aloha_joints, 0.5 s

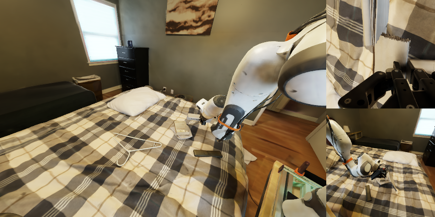R joints 44 44 -52 -140 -3 196 -32, 569 -172 170, 43 -48 -76, -53 56 -64, 14. Camera 262 488 641, 65 -56 -52, -63 -77 6
[0.763, 0.767, -0.912, -2.449, -0.060, 3.429, -0.551, 0.16]

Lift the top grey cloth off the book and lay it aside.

[0.585, 0.793, -0.877, -2.482, -0.070, 3.519, -0.536, 0.01]
